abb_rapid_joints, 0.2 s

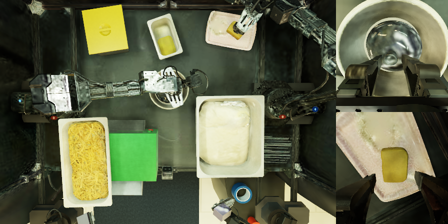R joints -66 8 24 6 52 -33, 332 -302 83, 5 10 -99, 81 -59 -2, 62. L joints 7 31 -9 0 67 -12, 59 -9 61, 1 0 -100, 95 32 1, 36. Camera 0 -1 871, -5 0 -100, 0 -100 0
T_ROB_R: MoveAbsJ [-66.0,8.0,24.2,5.9,52.4,-33.0], vmax, fine, tool0;
T_ROB_R: g_MoveTo 62.2;
T_ROB_L: MoveAbsJ [7.4,31.1,-8.8,0.1,67.0,-12.2], vmax, fine, tool0;
T_ROB_L: g_MoveTo 35.9;

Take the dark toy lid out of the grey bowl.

T_ROB_R: g_MoveTo 62.6;
T_ROB_L: MoveAbsJ [7.3,31.2,-8.5,0.1,67.5,-12.3], vmax, fine, tool0;
T_ROB_L: g_MoveTo 34.6;
